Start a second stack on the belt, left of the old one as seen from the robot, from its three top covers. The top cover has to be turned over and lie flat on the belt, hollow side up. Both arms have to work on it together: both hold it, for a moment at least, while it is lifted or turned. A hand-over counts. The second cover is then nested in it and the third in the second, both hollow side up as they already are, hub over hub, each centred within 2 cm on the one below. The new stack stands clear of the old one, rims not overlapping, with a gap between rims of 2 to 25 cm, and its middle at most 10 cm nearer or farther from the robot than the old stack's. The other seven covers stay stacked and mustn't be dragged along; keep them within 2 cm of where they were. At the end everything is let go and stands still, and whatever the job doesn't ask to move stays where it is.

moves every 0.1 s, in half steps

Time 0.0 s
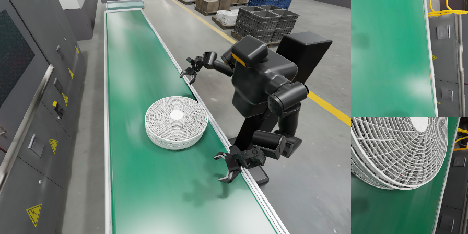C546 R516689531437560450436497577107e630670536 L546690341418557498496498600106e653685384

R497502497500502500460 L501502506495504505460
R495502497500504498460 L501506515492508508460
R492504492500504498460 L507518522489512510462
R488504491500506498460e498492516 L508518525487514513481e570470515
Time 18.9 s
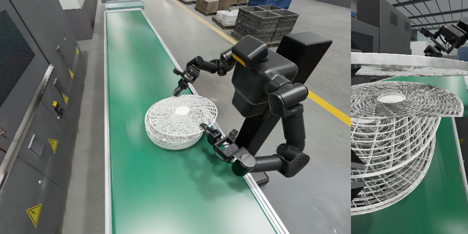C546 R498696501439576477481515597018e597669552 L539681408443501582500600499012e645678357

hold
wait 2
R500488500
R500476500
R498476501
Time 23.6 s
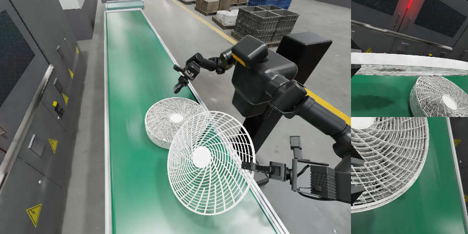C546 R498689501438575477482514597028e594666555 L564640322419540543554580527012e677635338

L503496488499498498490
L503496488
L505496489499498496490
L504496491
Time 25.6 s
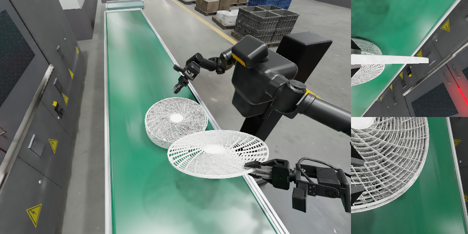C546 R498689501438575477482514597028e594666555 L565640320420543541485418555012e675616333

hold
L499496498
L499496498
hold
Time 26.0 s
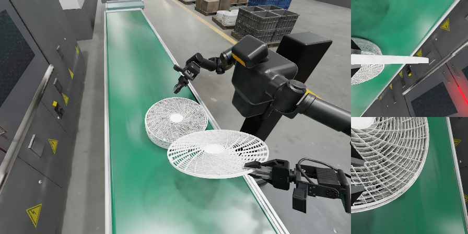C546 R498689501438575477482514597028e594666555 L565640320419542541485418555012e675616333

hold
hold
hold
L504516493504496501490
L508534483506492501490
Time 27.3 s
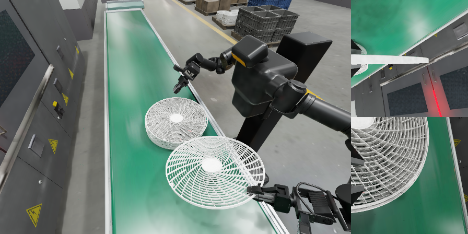C546 R498689501438575477482514597028e594666555 L572665306410529531482408535012e678623336

L519564472514488501490
L517564471512488501490e492526498
L515564471512488503490e490530498
L515560471513488505490
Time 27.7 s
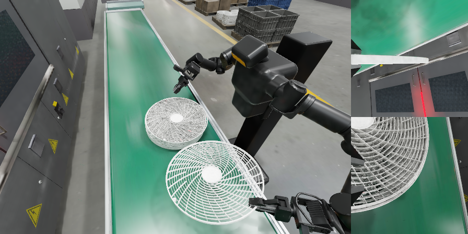C546 R498689501438575477482514597028e594666555 L576678299406525525482405525012e676628335

L514562475512488503490
L513566479510490502490
L511566480510492502490
L508568485506496499490
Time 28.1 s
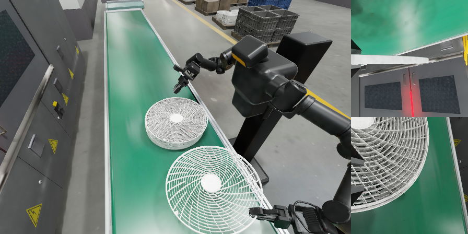C546 R498689501438575477482514597028e594666555 L579692294404521520482403517012e672631333

L505570489
L504570493
L500570498
L498572501e463544493
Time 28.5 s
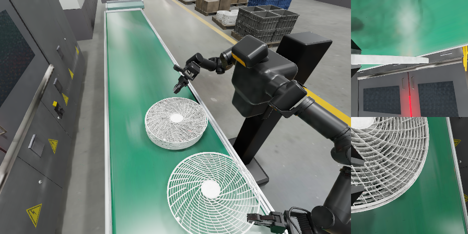C546 R498689501438575477482514597028e594666555 L580707293405522520481403517012e664636329

L495570503e463554501
L490564500
L488562499
L488558499
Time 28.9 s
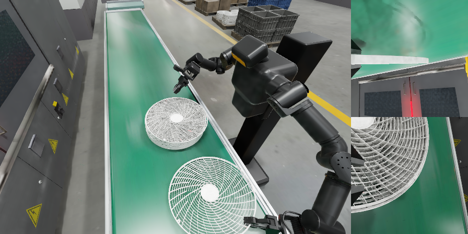C546 R498689501438575477482514597028e594666555 L581719292405522520481403517012e658645330

L487536501
L491532502
L495536503
L497538503
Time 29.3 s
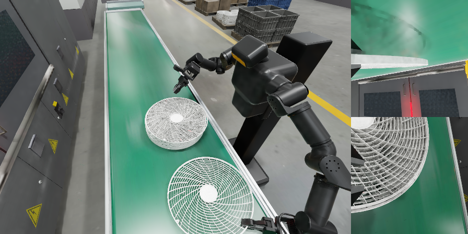C546 R498689501438575477482514597028e594666555 L580727292404521520482403517012e651653332

L495528505
L495524503
L497520503
L497518505
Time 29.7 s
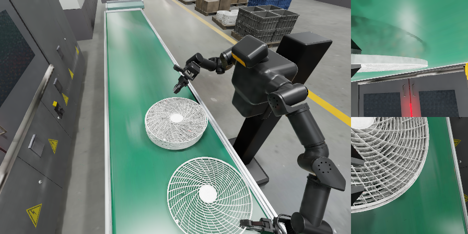C546 R498689501438575477482514597028e594666555 L580731292404521520482403517012e645657333

L497516505
L499518506
L499518504
L499516506
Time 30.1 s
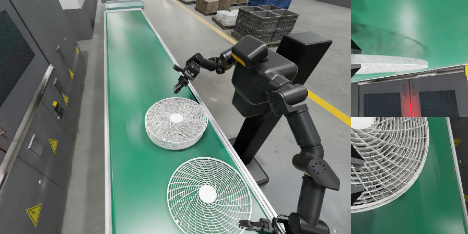C546 R498689501438575477482514597028e594666555 L580733292404521520483403517012e642659333

L497510505
L499506506
L499504504
L501504504
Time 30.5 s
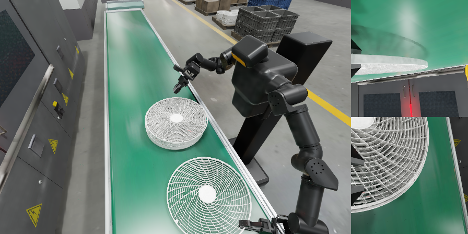C546 R498689501438575477482514597028e594666555 L579734292404521520482403517012e641660333

L501506504
L501506504
L501504504
hold
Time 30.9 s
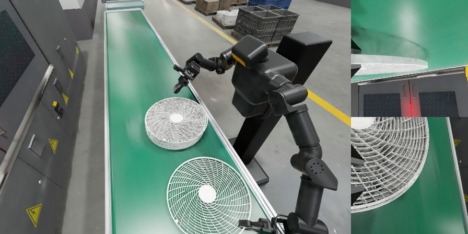C546 R498689501438575477482514597028e594666555 L579734292404521520482403517012e640660333

hold
hold
hold
L500500498490500489519
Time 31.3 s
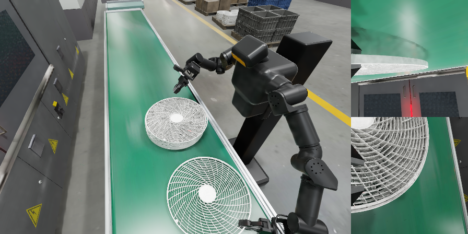C546 R498689501438575477482514597028e594666555 L579735292405523519480404518013e642659333

L500500498482500481519
L531494493489502487515
L553500484497502495500
L561496469
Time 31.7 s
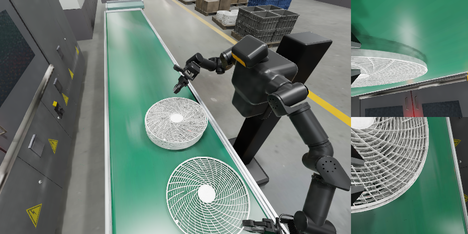C546 R498689501438575477482514597028e594666555 L585734290407530519474406524029e650654332

L560488463
L551486467
L533462475487502495505
L511456488485504494505
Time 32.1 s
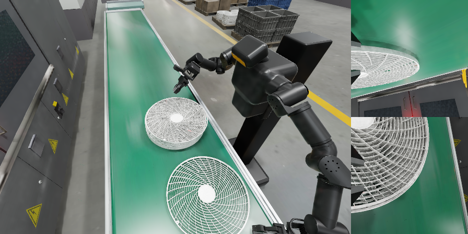C546 R498689501438575477482514597028e594666555 L592729284407532517474408529032e652650330

L525444500480512491500
L521464505483508492500
L516458510482510489500
L507464514486508490500
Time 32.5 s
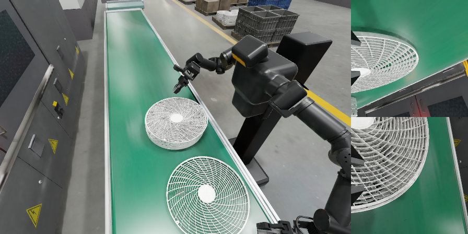C546 R498689501438575477482514597028e594666555 L593720284408537517472413541034e661637328

L499446520480512489500e554440513
L503462515485508492500e547466520
L486442517479506495500
L469432534470510489500
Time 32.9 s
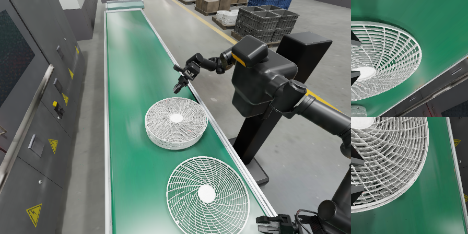C546 R498689501438575477482514597028e594666555 L590709289414547517469424557034e672627332

L455410541465514492500
L458414539465514492500
L455414541467514492500
L453414542467514492500
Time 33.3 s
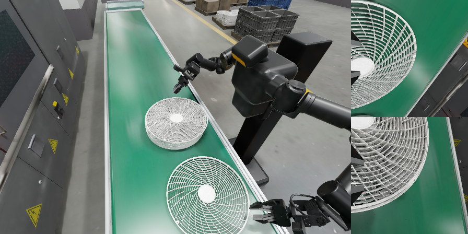C546 R498689501438575477482514597028e594666555 L582695296419557513470440575034e680620337

L473448526480510497500e519496517
L492480508494504501500e508506508
hold
hold
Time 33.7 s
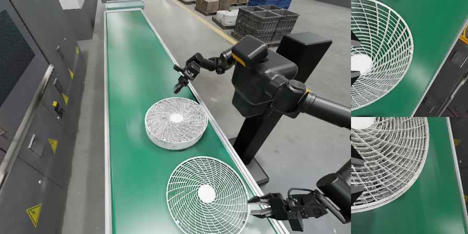C546 R498689501438575477482514597028e594667554 L579688299420559511473448581034e682620339

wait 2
R498504501e500502498
R495508505501502502500e506508491
R493516511503504505500e514518483
R493524513504504507500e523524473
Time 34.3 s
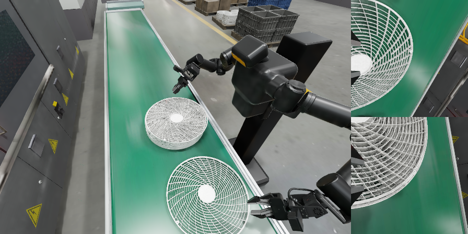C546 R497691503435574480483511598028e596669552 L579688299420559511473448581034e683620339

R493530519506504508500e529530466
R496534526507506506500e532530460
R499538529507508504500e533530457
R503538530507508504500e533528457
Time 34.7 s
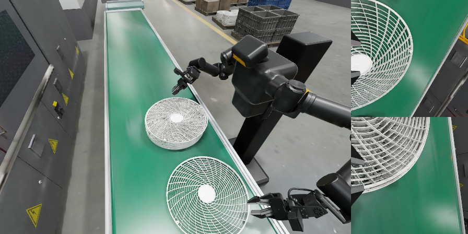C546 R495698509431571488487504599028e601674544 L579688299420559511473448581034e683620339

R507536529506508501500e531524458
R510532527504508499500e525520463
R509526523505506497500e517514471
R507516512e511508482
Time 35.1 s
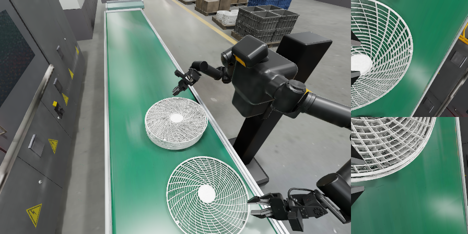C546 R496704514431572494491500600028e606678538 L579688299420559511473448581034e683620339

R503506503e506504493
hold
hold
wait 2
L488504518498502500500
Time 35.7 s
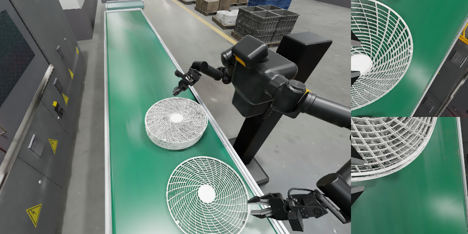C546 R496704514431572494492500600028e606678537 L578688299420559511473448581034e683620340

L477506534496502499500
L467508552494504499500
L461510559492504498500
L458508564492506498500
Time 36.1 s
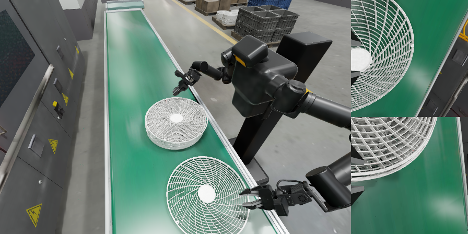C546 R496704514431572494492500600028e606678537 L572690307421561509473453584034e683621340

L458508564494506499500
L456508563494506499500
L456510563492506498500e488522491
L455510565492506498500e484522488
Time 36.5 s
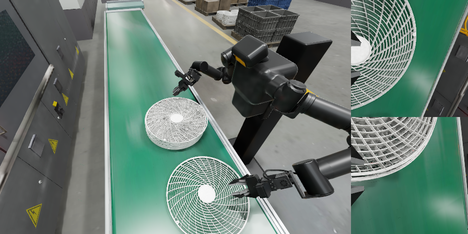C546 R497704514431572494492500600028e606678537 L563692320423563507474459588034e680623338

L455508565494506499500
L456506563494508499500
L456508563492508498500
L455510565492506498500
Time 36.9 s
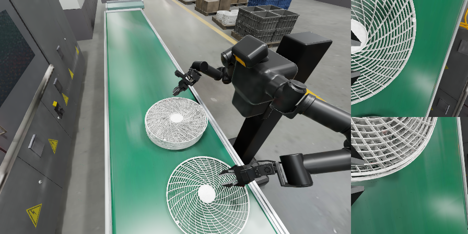C546 R497704514431572494492500600028e606678537 L554693332424564505476465591034e675625333

L457510566492506498500
L459510566492508498500
L457510566492508498500
L457510566493508496500e437502464
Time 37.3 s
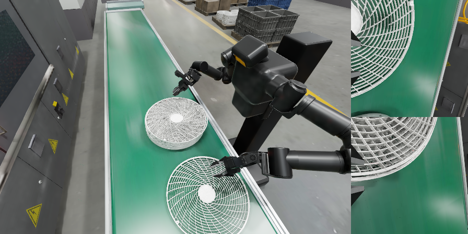C546 R497704514431572494492500600028e606678537 L547695342424565503478471593034e666625328

L459510568495508497500e426496464
L455506565494506499500
L458510564492508498500
L461512567491508496500
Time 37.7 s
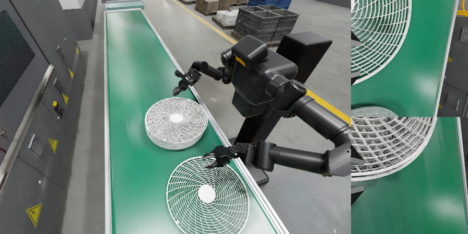C546 R497704514431572494492500600028e606678537 L537697355426567501480476595034e646621319

L461514567491508496500
L463514569493510496500
L466518566491508494500
L462518563491508496500
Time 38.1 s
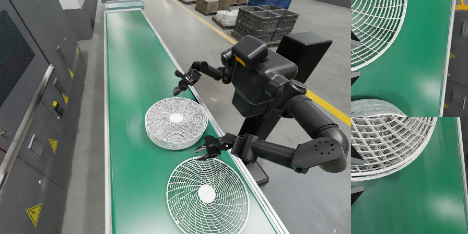C546 R497704514431572494492500600028e606678537 L528698368427569500483483597034e621615317

L460516564492508498500
L462516565491508496500
L461514567491508496500
L458510564492506498500
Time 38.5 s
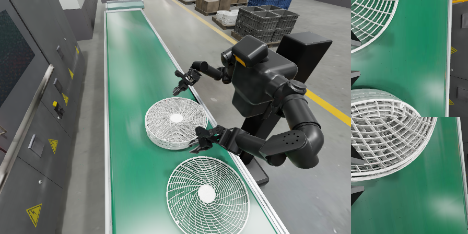C546 R497704514431572494492500600028e606678537 L520700379429570498486489598034e601615322

L458512562492506498500
L460512564492506498500
L463512559492506498500
L476508541494506499500
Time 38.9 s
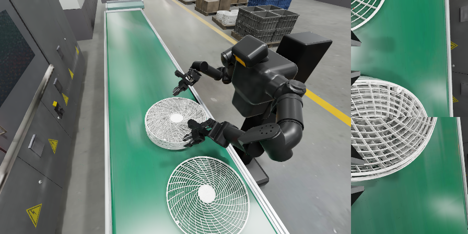C546 R497704514431572494492500600028e606678537 L513702391430571496490495599034e586617330

L480506532
L479508528496502499500
L481506528496502499500
L484506525496502499500
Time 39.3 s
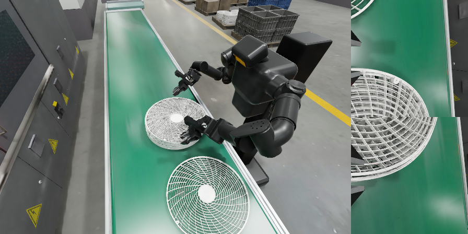C546 R497704514431572494492500600028e606678537 L509703396430571495491497600034e580617334

L487506521
L490504516498502500500
L493504513
L493504511498502500500
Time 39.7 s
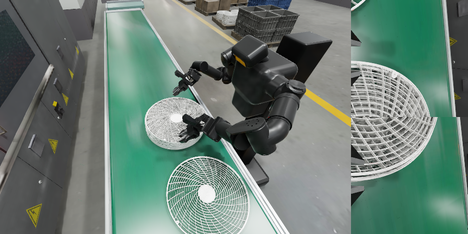C546 R497704514431572494492500600028e606678537 L507703399430571495491498600034e577618337

L493504511
L491504510499502498500
L493504511
L494500507
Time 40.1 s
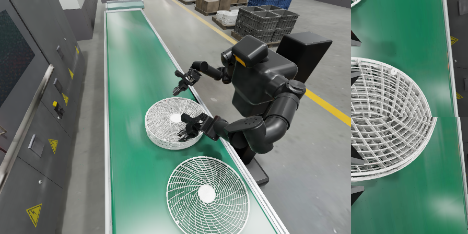C546 R497704514431572494492500600028e606678537 L506704400431572495492499600034e575618338

L497500503
hold
hold
R500508500500502500490 L498510500498500501484
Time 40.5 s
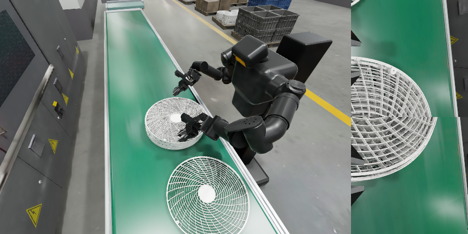C546 R496704514431572495492500600027e606678538 L505704401430572495492500600032e575618339

R500514500500500500490 L499516498498500500484
R500518498500498500493e510482527 L503522497500498498489
R501518502e509480531 L503520497
R504520501 L502518499
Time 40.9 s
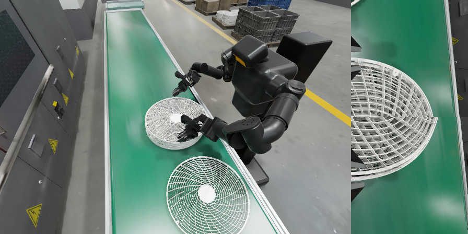C546 R496706514430571494492500600019e608676541 L505707400431572494491500600019e575620339

R502518499 L500516498
R500510498 L500510498
R500508500 L502510499
R500508500 L502510500
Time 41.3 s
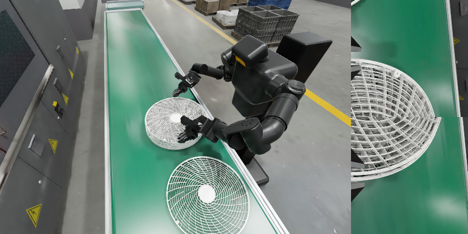C546 R496709514430572494492500600019e609675541 L505709400431572494491500600019e575621339

R500510500e501492513 L502512500
R500510500e501492513 L502512500
R502512500 L500512500
R502510500 L502512500
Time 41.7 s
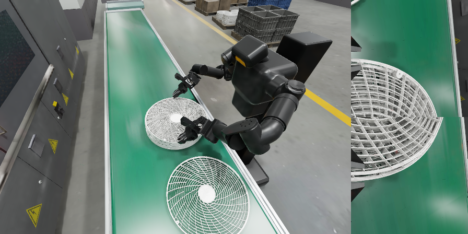C546 R496710514430572494492500600019e609674543 L505710400431572494491500600019e574622340

R502510500 L502510500
R500510500 L502510500
R500510498 L500510500
R500506498 L500508500
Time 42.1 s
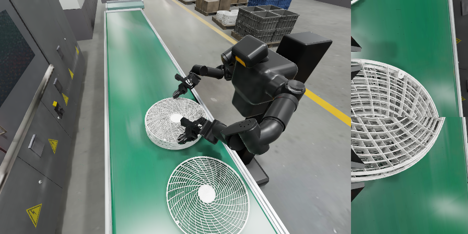C546 R496712514430572494492500600019e610674543 L505712400431572494491500600019e574623340

R500508500 L502508500
R500508500 L502510500
R502510500 L502512500
R500506500 L502508500
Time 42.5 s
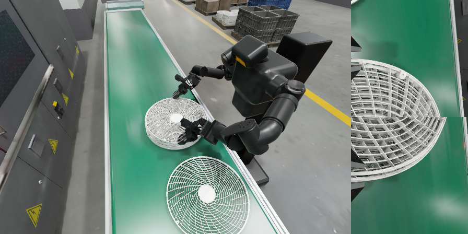C546 R496713514430572494492500600019e610674543 L505713400431572494491500600019e574624341

R500504498500500498482 L501504502500500500481
R500502498500500500482 L500502502500500500481
R499500498500500500491 L500502500500500500491
R500500502500500500494 L500502498500500500495
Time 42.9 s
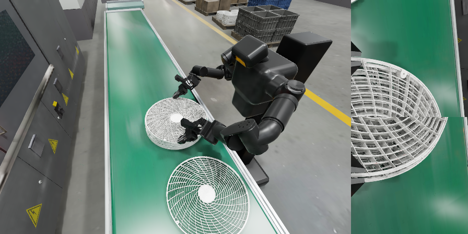C546 R496714514431572494492500600007e610674543 L505714400431572494492500600006e574624341

R500502502500500500494 L500502498500500500495
R500502502500500500494 L500502500500500500495
hold
hold
R500492500 L500492500
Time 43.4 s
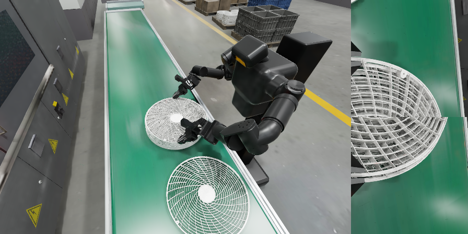C546 R496714514431572494492500600007e610674543 L505714400431572494492500600006e574624341

R500484500 L500484500
R498474500 L500474498
R496466499 L497466497
R496464499 L497464497
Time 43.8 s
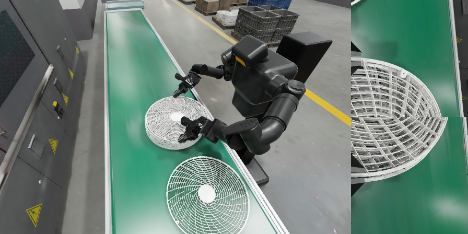C546 R497709514431573494491500600007e609675542 L506710400431573495492500600006e575622339

R494472499 L497472497
R497474495 L498472493
R500470492 L500470490
R498466489e486498509 L499466487
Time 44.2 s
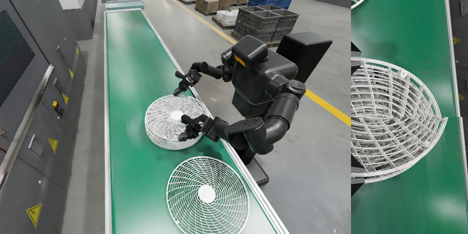C546 R497705513431573494492500600007e607676541 L506705399431573495492500600006e576618338

R498468489e486492517 L499466487
R497480495 L499478494
R496492499 L499490498
R498496501 L498494500
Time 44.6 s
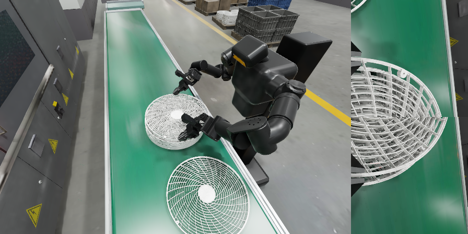C546 R497702512431572494491500600007e605675543 L506702398431572495492500600006e577616336

R498496501 L498494500
R498496501 L498494500
R498496501 L498496500
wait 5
R503500488 L505500487
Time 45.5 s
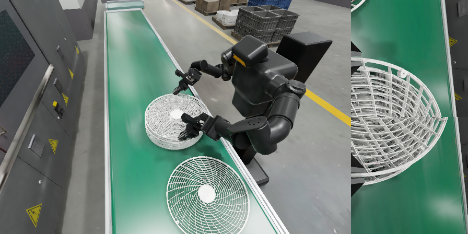C546 R497701511431572494491500600007e605675543 L506701398431572495492499600006e578616336

R508500477 L508500475
R509502471 L509502471
R509502473e498496508 L511502472
R509502471e499492512 L511502472
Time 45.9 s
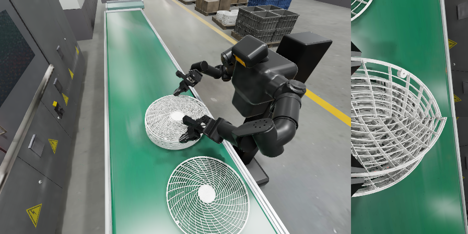C546 R498701506430571494492500600007e605676542 L508701392431572495491499600006e582615333

R511504472 L513502472
R511504472 L513502470498498500495
R509502471500498500494 L511502470
R507502471e496502499 L513502470
